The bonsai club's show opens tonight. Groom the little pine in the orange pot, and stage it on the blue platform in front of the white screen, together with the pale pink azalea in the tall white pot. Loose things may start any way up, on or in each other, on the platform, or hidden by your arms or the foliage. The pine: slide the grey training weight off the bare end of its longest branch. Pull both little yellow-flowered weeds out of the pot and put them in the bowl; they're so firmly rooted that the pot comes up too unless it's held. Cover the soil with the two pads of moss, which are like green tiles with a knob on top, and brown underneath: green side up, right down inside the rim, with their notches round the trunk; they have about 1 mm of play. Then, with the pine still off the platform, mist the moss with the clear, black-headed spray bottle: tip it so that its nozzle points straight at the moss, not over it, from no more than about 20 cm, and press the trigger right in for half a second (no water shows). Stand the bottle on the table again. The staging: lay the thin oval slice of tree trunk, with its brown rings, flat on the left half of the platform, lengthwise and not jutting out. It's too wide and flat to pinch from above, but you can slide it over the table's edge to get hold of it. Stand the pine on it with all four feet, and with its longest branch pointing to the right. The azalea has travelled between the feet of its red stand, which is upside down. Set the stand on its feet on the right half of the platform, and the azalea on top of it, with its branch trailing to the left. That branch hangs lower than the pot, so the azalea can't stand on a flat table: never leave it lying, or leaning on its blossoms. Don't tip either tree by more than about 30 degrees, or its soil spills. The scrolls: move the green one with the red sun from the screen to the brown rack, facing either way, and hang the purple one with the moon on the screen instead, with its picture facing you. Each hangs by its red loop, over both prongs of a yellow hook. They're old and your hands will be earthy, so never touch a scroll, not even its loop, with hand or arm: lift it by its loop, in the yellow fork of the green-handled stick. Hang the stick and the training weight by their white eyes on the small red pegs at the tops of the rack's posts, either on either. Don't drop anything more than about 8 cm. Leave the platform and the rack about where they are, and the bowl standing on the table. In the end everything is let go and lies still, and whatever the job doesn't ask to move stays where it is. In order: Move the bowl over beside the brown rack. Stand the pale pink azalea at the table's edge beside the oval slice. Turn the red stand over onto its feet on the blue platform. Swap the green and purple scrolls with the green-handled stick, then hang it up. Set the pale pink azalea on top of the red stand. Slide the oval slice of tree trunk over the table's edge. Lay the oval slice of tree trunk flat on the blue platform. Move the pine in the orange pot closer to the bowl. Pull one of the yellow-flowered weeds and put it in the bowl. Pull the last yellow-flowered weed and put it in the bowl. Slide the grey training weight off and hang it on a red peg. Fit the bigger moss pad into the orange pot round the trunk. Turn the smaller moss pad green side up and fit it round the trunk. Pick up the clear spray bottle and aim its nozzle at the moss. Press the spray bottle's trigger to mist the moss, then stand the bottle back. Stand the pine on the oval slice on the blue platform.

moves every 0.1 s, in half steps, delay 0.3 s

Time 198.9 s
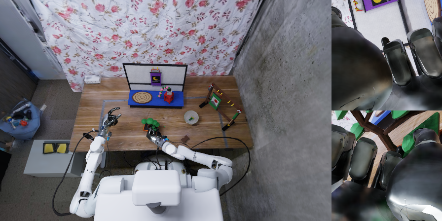C561 R479827391503526596599486500024e591775304 L421781399587477544471547583073e389775252

R499500502500502507490
R498502503498502513490
R502514501497502508490
R504520501
R501518496
R499516494
R498514492497500501490
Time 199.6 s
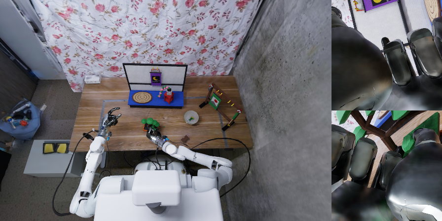C561 R478827391502527596600492500024e591776303 L421781399587477544471547583073e389775252

R499510490494502501490
R500510493487502501490
R501508498482502502490
R499504504483504504490
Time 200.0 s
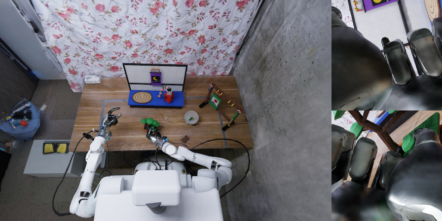C561 R478829391502527596600492500024e591777303 L421781399587477544471547583073e389775252

R501504506484504502490
R497504505490502501490
R493504507
R494508506499500502490
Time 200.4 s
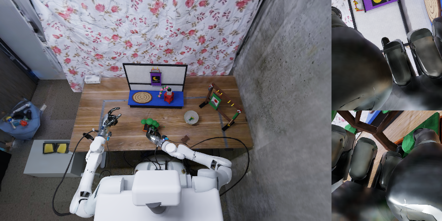C561 R478830390503537593600494499024e590777304 L421781399587477544471547583073e389775252

R500510507499500504490
R505512503501500510490
R506514499502502516490
R509518497501502517490
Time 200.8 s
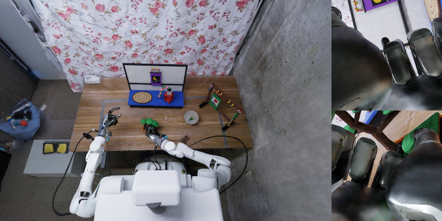C561 R476830391503541591600496498024e589777305 L421781399587477544471547583073e389775252

R511520498502500516490
R513516499500502507490
R510514499
R506508499
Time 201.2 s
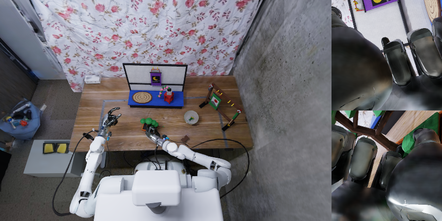C561 R476831391498539592600508499024e589778302 L421781399587477544471547583073e389775252

R506508499
R506508499
R506508499
R506508499
R503508499
R503506499
R503506499
R503506499
R503506499
R503506499
R503506499
R503506499
R503504499
R503504499
R503506499
R503496499
R503488499502500497490
R506484499507500490490
R507480500508498484490
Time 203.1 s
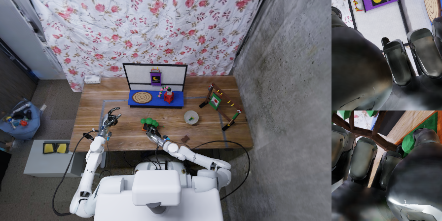C561 R476832392498539592599511498023e589779301 L421781399587477544471547583073e389775252

R504478501510498480490
R504476501512500482490
R503476499512498482490
R502474501511498483490
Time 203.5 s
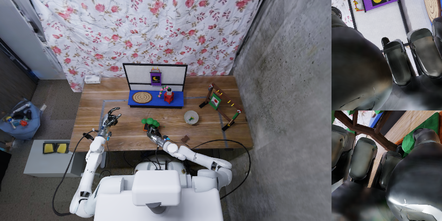C561 R479831391502536593600501498023e591777302 L421781399587477544471547583073e389775252

R496478502508498491490
R492482502
R490484501
R490484501
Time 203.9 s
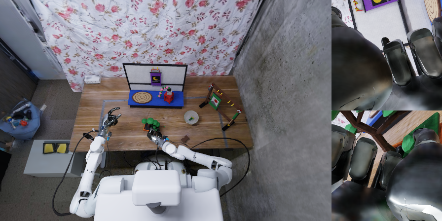C561 R481829391507530595599487497023e591776303 L421781399587477544471547583073e389775252

R490484501
R492484502
R493484503
R495488504
R496494502
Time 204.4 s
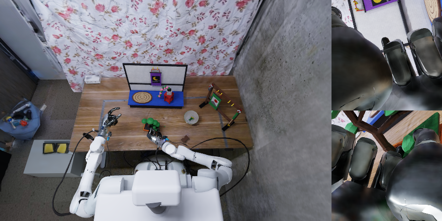C561 R481829391506529595599487497023e591776304 L421781399587477544471547583073e389775252

R499496502
hold
hold
hold
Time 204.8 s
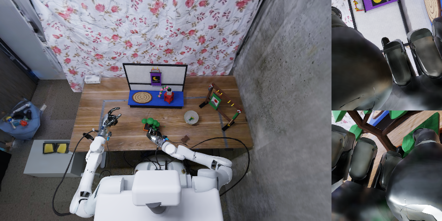C561 R480827391506528596599487498023e591776304 L421781399587477544471547583073e389775252

hold
R497502501501500506490
R496506502502502511490
R500518500501502506490
R498524496
R494518491
R494514487
R496510488492500502490
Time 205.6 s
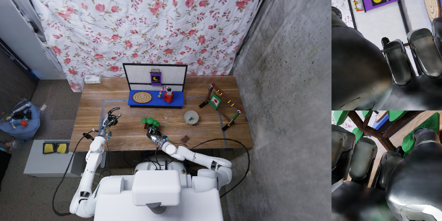C561 R479827392505527596600492497023e591777303 L421781399587477544471547583073e389775252

R497510493486502503490
R498506499483502504490
R501506503481502504490
R498506503484502502490
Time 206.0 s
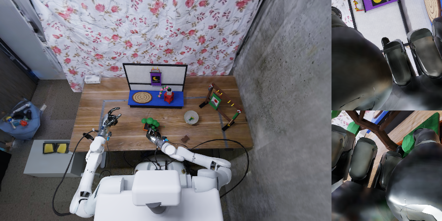C561 R478830391505530595600493497023e590777303 L421781399587477544471547583073e389775252

R492506505491502499490
R492506505496500502490
R494508506
R502512504502502508490
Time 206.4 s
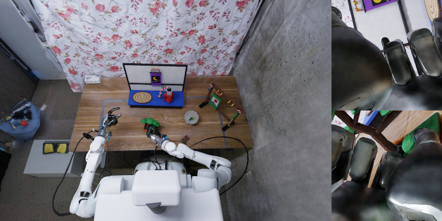C561 R478830391506540591600495496023e589777304 L421781399587477544471547583073e389775252

R504514501502502516490
R506520494502500518490
R508522495502500518490
R508518495499500509490
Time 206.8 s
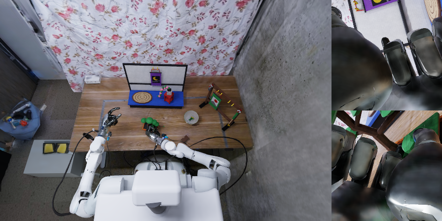C561 R476830393503540592600501496023e588778304 L421781399587477544471547583073e389775252

R508516495
R505510496
R505510496
R504510498
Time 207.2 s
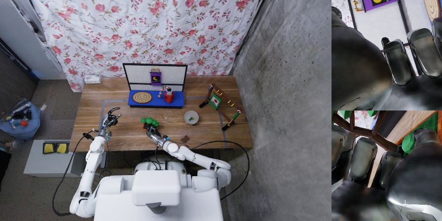C561 R477832392499539592599511497023e589779300 L421781399587477544471547583073e389775252

R504510498
R504510498
R504508498
R504508498
R504508498
R504508498
R504508498
R504506498
R504506498
R502508497
R502508497
R502506497
R502506497
R502508497500502500517
R502508497500502500517
R501506498498500499510
R501506498
R501506498
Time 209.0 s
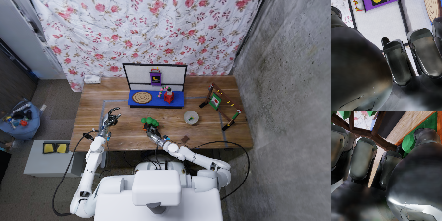C561 R477832392499539592599511496029e589779300 L421781399587477544471547583073e389775252

R501506498
R501506498
R501506498
R501496498
R501486498
R500476481
R497466465
